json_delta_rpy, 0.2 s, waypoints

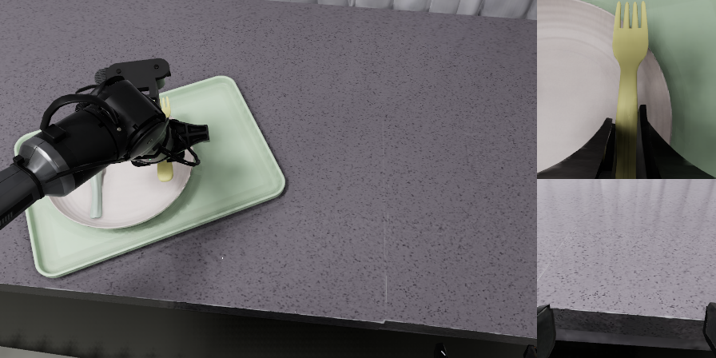R 176 -274 45, 94 11 -31, 11 -99 -2, 100. L 400 166 74, 46 12 -88, 28 -96 2, 17. Camera 14 -38 645, 53 7 -85, 13 -99 0

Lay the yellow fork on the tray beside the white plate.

{"right": {"position": {"x": 0.0, "y": -0.1, "z": 0.1}}, "left": {"position": {"x": 14.4, "y": -25.9, "z": -5.1}, "rotation": {"roll": 0.1, "pitch": 0.5, "yaw": -2.0}, "grip": 0.13}}
